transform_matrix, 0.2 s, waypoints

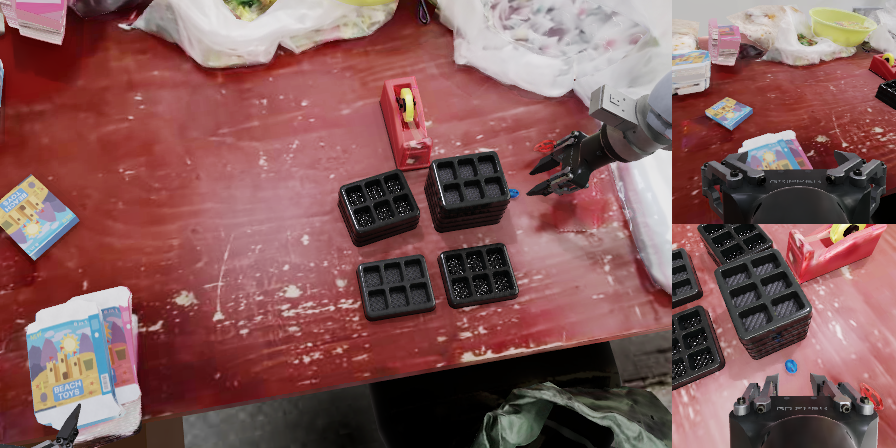R 567 -404 51, 19 41 -89, 91 -41 0, 37. L 309 333 205, 80 -24 -55, -29 -96 -1, 102. Camera 87 10 1030, 42 -7 -90, -17 -98 0
right matrix: 0.369 0.910 0.188 0.567 0.811 -0.414 0.414 -0.404 0.455 0.000 -0.891 0.051; gripper: 0.037
left matrix: 0.527 -0.285 0.801 0.309 -0.162 -0.958 -0.235 0.333 0.835 -0.006 -0.551 0.205; gripper: 0.102

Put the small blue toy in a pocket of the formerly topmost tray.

right matrix: 0.385 0.903 0.188 0.570 0.804 -0.429 0.412 -0.389 0.452 -0.008 -0.892 0.023; gripper: 0.036
